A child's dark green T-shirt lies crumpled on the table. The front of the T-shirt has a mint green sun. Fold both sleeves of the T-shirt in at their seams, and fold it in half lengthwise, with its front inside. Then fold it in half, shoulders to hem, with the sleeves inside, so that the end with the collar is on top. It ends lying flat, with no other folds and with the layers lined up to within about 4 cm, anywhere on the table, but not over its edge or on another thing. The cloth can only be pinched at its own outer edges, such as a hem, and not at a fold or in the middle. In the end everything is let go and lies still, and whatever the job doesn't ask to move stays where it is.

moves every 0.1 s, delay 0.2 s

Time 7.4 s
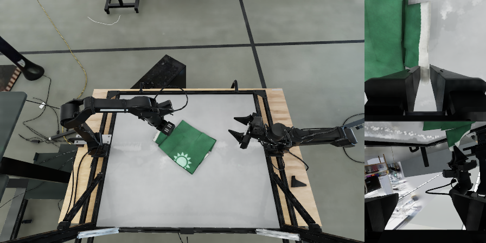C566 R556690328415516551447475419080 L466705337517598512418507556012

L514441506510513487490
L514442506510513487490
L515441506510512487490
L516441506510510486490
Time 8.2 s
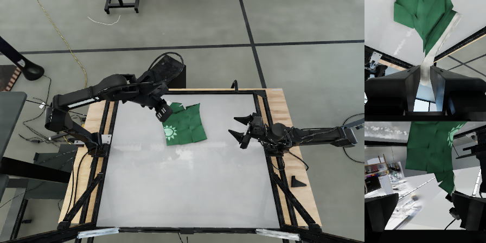C566 R556690328415516551447475419080 L479661343556579523445515582012

L516440506508506484490
L516440506507504483490
L515440506506504483490
L515440507506503482490
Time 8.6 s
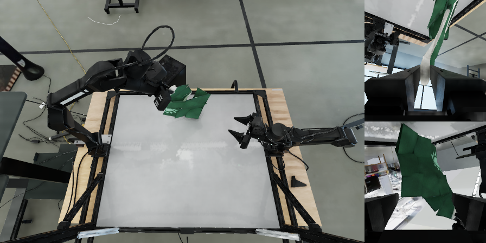C566 R556690328415516551447475419080 L486639346574563525457516589012

L515441507506503483490
L509464504504502490490
L502488501502501496490
hold
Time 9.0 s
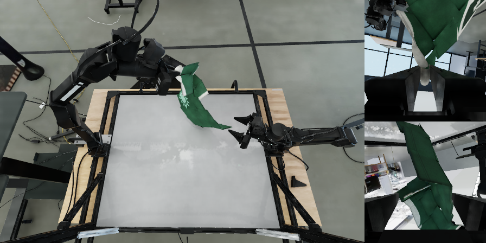C566 R556690328415516551447475419080 L493617349587542525465518592012

hold
L499497501
L499498501
hold
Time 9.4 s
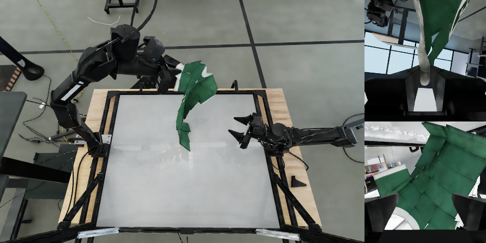C566 R556690328415516551447475419080 L494616349588540525466518592012

hold
hold
hold
hold
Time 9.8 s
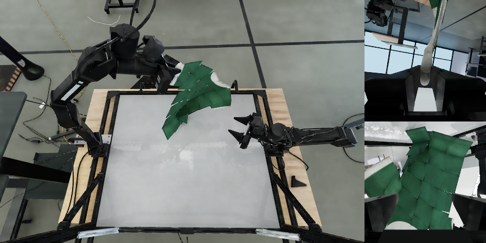C566 R556690328415516551447475419080 L494616350588540525466518592012

hold
hold
hold
hold
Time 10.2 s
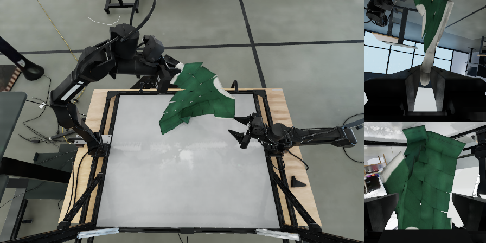C566 R556690328415516551447475419080 L494616350588540525466518592012

hold
hold
hold
hold
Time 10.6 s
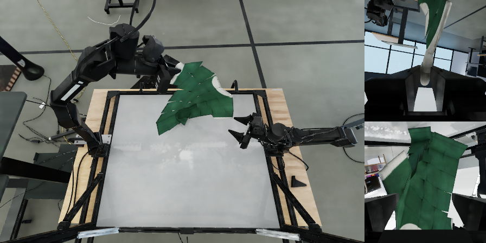C566 R556690328415516551447475419080 L494616350588540525466518592012

hold
hold
hold
hold
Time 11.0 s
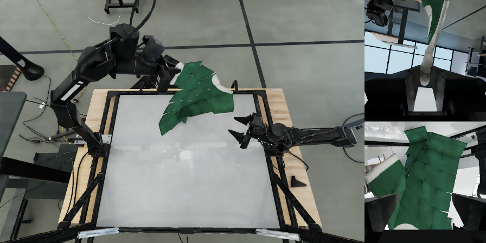C566 R556690328415516551447475419080 L494616350588540525466518592012

hold
hold
hold
hold
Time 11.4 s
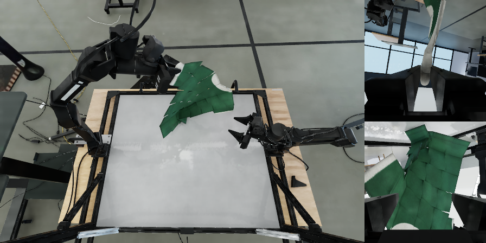C566 R556690328415516551447475419080 L494616350588540525466518592012

hold
hold
hold
hold
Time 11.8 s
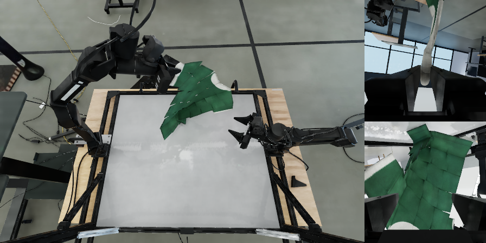C566 R556690328415516551447475419080 L494616350588540525466518592012

hold
hold
hold
hold
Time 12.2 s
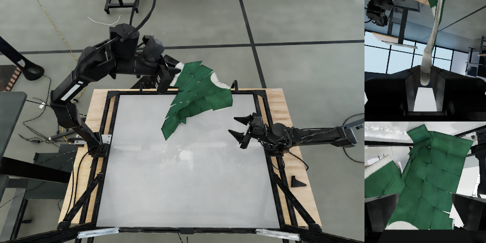C566 R556690328415516551447475419080 L494616350588540525466518592012

hold
hold
hold
hold
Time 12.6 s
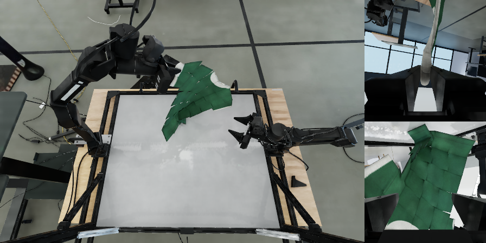C566 R556690328415516551447475419080 L494616350588540525466518592012

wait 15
L501503497499500501490
L502509487498501503490
L503519476498502506490
L503530464497504509490
L502539453497505512490
L497545444498506513490
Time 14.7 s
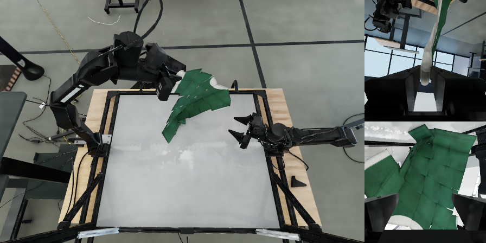C566 R556690328415516551447475419080 L495623341585547521467517593012

L490552438500506515490
L481557435502507517490
L472560434504508518490
L462561437508509517490
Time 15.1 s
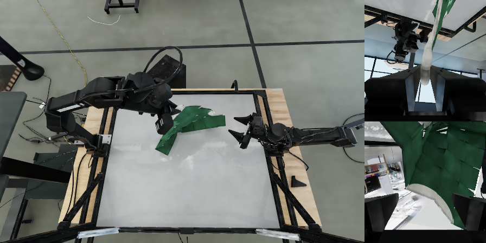C566 R556690328415516551447475419080 L491642316575564514473511596012

L454560443511509516490
L448558451514510514490
L444555461515511512490
L443551472517511509490
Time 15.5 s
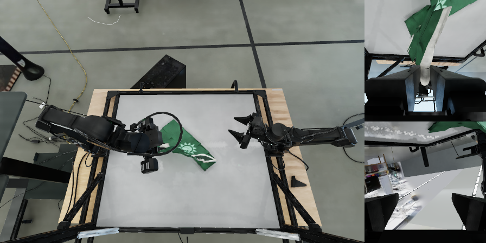C566 R556690328415516551447475419080 L475661295563577514484495599012

L445545482518511506490
L450539491518512503490
L456534497517512501490
L462528502515512500490
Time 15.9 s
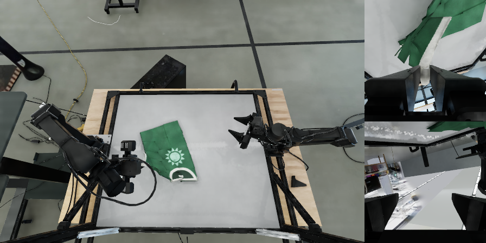C566 R556690328415516551447475419080 L453679285557579523502471596012

L470523504513510498490
L478517506511509498490
L484512505508506498490
L491507504505504499490
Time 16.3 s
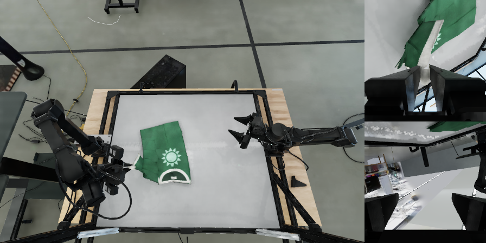C566 R556690328415516551447475419080 L438690287563572529517451585012

L497502501
L500500501
hold
hold
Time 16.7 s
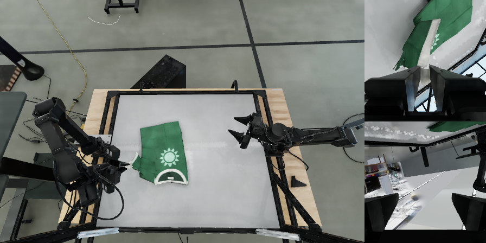C566 R556690328415516551447475419080 L436691288565570530520447582012

hold
L505478507496496498490
L511456513492493497490
L519450522491488495490
L523456528492484496490
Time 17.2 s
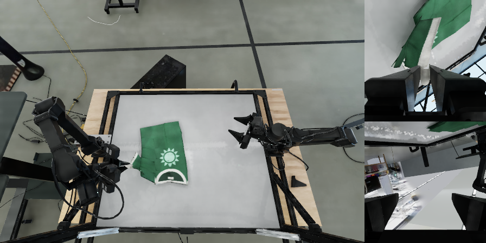C566 R556690328415516551447475419080 L438683290565570529515451586012

L527459531492482495490
L527459533492483494490
L528460534492483494490
L529461534492484494490
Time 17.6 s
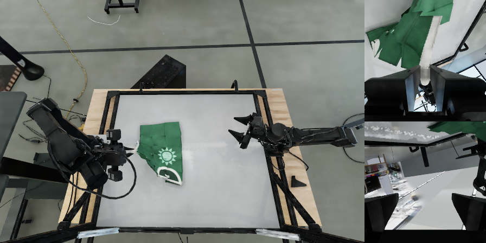C566 R556690328415516551447475419080 L448667301562570536491461592012

L530461533493485493490
L529462533494486492490
L529462533494489491490
L530462534495491490490
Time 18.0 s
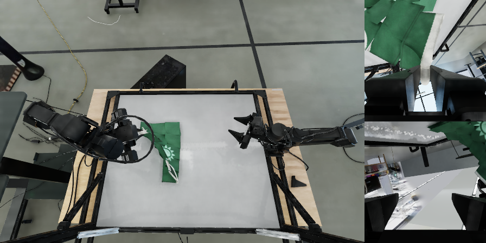C566 R556690328415516551447475419080 L459652313560568542468472590012

L530461535497492490490
L530462534498492490490
L531462534499495489490
L531462534500497488490
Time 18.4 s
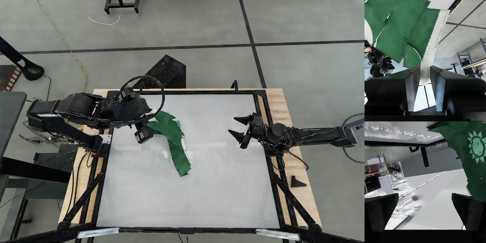C566 R556690328415516551447475419080 L471637327563562547453483587012

L531462534501498487490
L531463534503499487490
L531462535505499486490
L531462535506499486490
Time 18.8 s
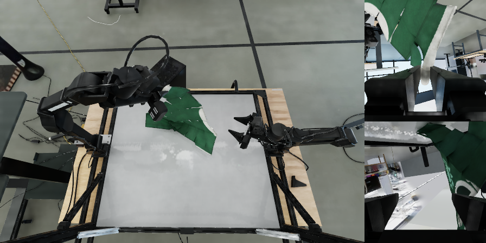C566 R556690328415516551447475419080 L485624341571549549448491585011

L519477520503499492490
L506492506
hold
hold
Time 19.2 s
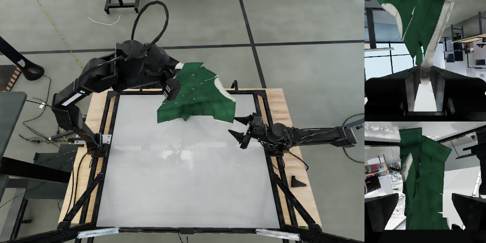C566 R556690328415516551447475419080 L493615349576539552446493584011

hold
hold
hold
hold
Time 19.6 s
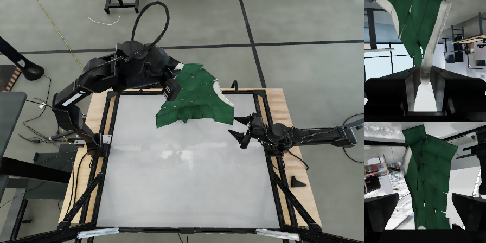C566 R556690328415516551447475419080 L493615349576539552446493584011

hold
hold
hold
hold
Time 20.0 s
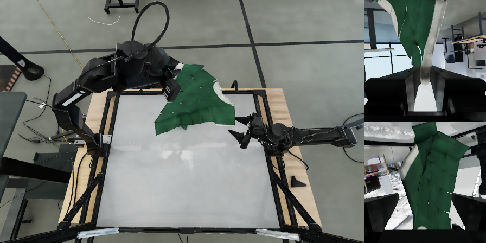C566 R556690328415516551447475419080 L493615349576539552446493584011

hold
hold
hold
hold
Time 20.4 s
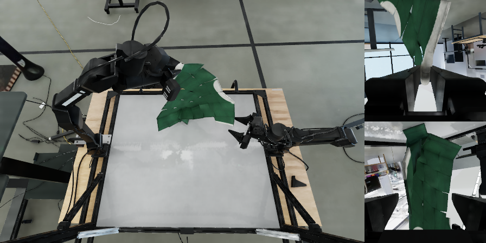C566 R556690328415516551447475419080 L493615349576539552446493584011

hold
hold
hold
hold
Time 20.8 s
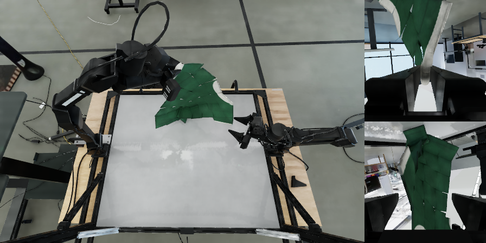C566 R556690328415516551447475419080 L493615349576539552446493584011

hold
hold
hold
hold
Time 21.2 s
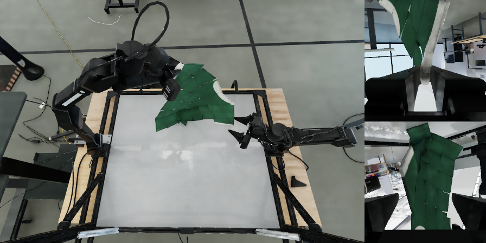C566 R556690328415516551447475419080 L493615349576539552446493584011

hold
hold
hold
hold
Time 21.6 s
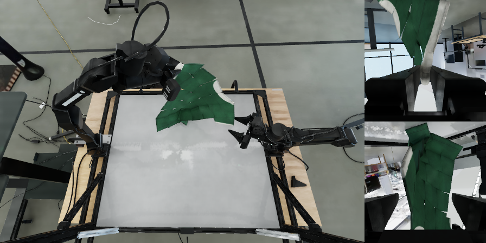C566 R556690328415516551447475419080 L493615349576539552446493584011

hold
hold
hold
hold
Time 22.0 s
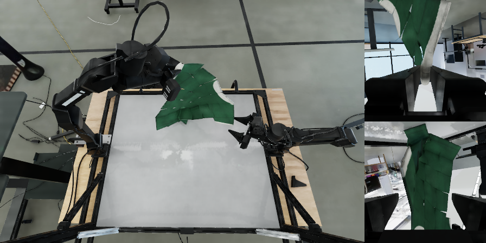C566 R556690328415516551447475419080 L493615349576539552446493584011

hold
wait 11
L503501494500502500490
L507500478502506500490
L513500456503512501490
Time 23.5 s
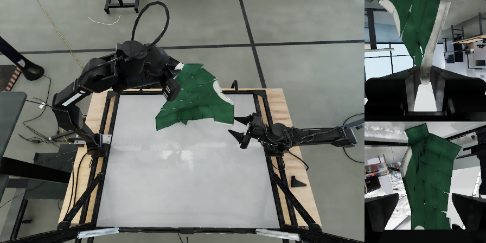C566 R556690328415516551447475419080 L493615349576539552446493584011

L515499435504517502490
L513499421505520502490
L508500411506522502490
L501501407506523501490
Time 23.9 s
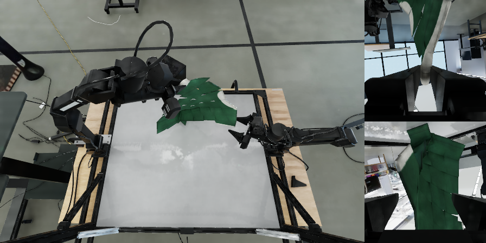C566 R556690328415516551447475419080 L499615326585538536466488593011

L493499408506523501490
L487500415505522501490
L483499428505518500490
L485500445504514499490
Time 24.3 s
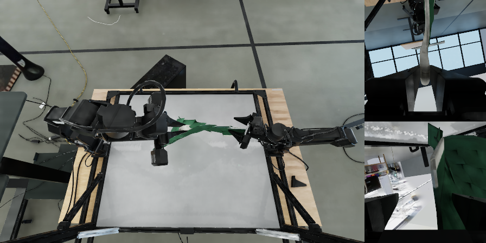C566 R556690328415516551447475419080 L499615294592538513494481598011

L490500467502508499490
L496500488501503500490
L499499498
L500500500
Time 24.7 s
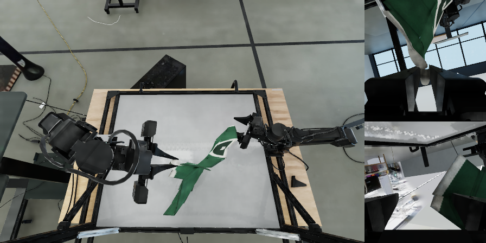C566 R556690328415516551447475419080 L494614275593537498511476597011

hold
hold
hold
hold
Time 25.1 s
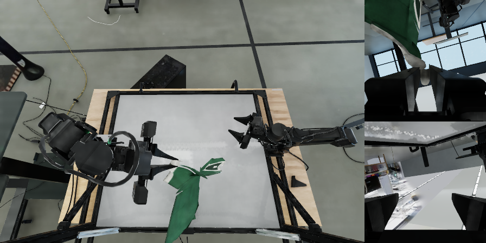C566 R556690328415516551447475419080 L494615275593537499511476596011

hold
hold
hold
hold
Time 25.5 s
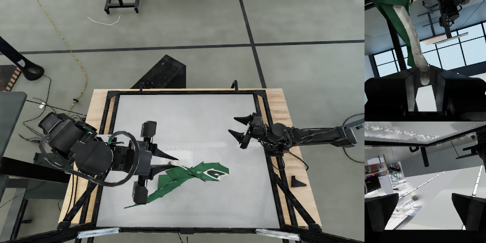C566 R556690328415516551447475419080 L494615275593537499511476596011

hold
hold
hold
hold
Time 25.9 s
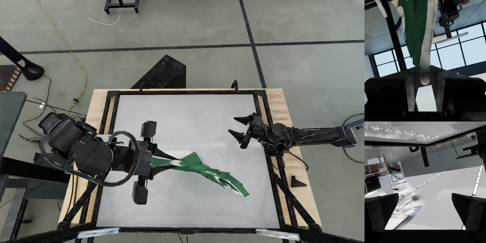C566 R556690328415516551447475419080 L494615275593537499511476596011

hold
hold
hold
hold
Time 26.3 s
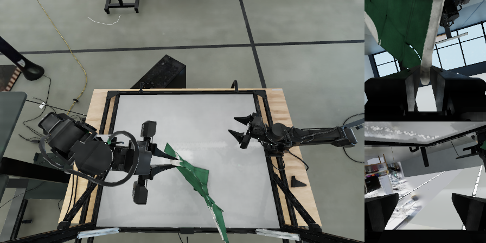C566 R556690328415516551447475419080 L494615275593537499511476596011

hold
hold
hold
hold
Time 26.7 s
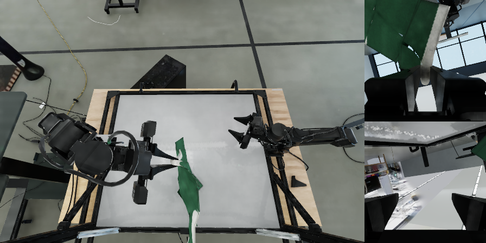C566 R556690328415516551447475419080 L494614275593537499511476596011

hold
hold
hold
hold
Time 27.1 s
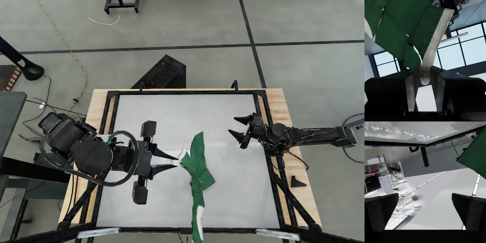C566 R556690328415516551447475419080 L494614275593537499511476596011

hold
hold
hold
hold
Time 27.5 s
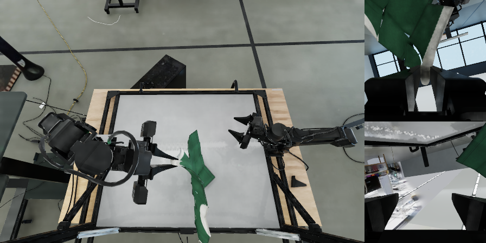C566 R556690328415516551447475419080 L494614275593537499511476596011

hold
hold
hold
hold
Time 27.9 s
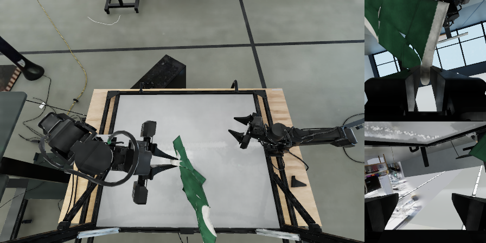C566 R556690328415516551447475419080 L494614275593537499511476596011

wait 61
L500501503
L500506509500498502490
L499513517500496504490
L498521526499494506490
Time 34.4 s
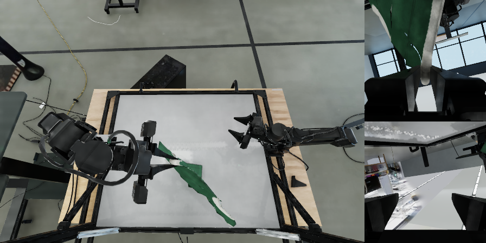C566 R556690328415516551447475419080 L494615276593537500510476597011

L496527534499491507490
L494533541499489509490
L490539546499488510490
L484544550499486511490
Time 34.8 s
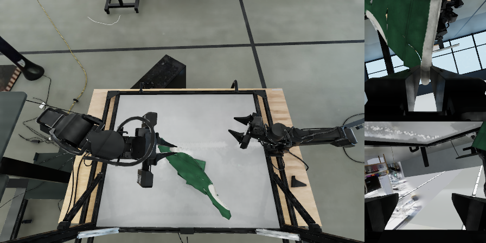C566 R556690328415516551447475419080 L492625289588546510501478597011

L478549552498485512490
L473552553497484512490
L467555552496483513490
L461557550496482513490
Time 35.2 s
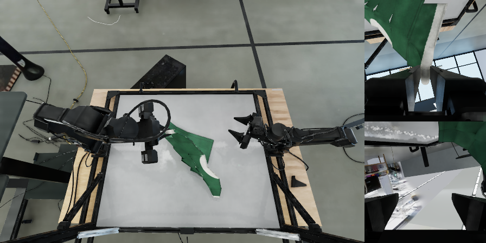C566 R556690328415516551447475419080 L484640307578558524486479597011

L456558546496482512490
L453557541496483512490
L452555535495483511490
L452553529495484510490
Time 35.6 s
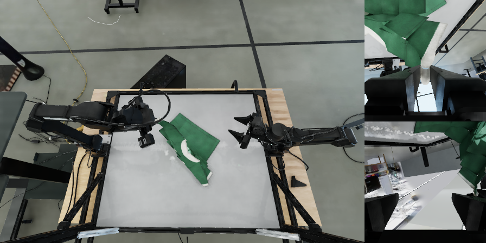C566 R556690328415516551447475419080 L464664327556573539464480591011

L453550524496485510490
L456544519496486509490
L461538513496488507490
L468531509497490505490
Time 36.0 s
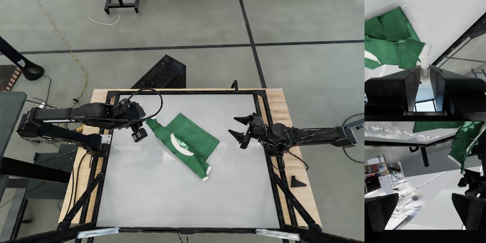C566 R556690328415516551447475419080 L447681336539581544449479583011

L476523506498493504490
L486513503498496503490
L494506501
L498501500
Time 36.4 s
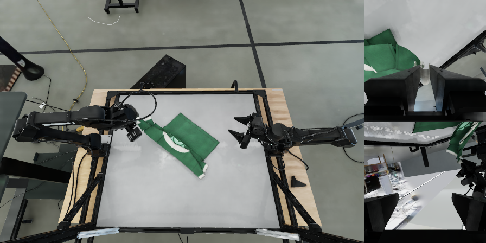C566 R556690328415516551447475419080 L434692339527585545440479577011

hold
hold
hold
hold
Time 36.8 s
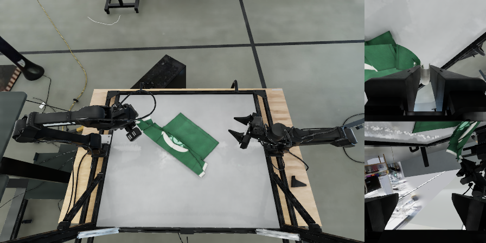C566 R556690328415516551447475419080 L434692339527585545440479577011

hold
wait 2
R500500499500500499500
R498499498502498497500
R496499496504496493500
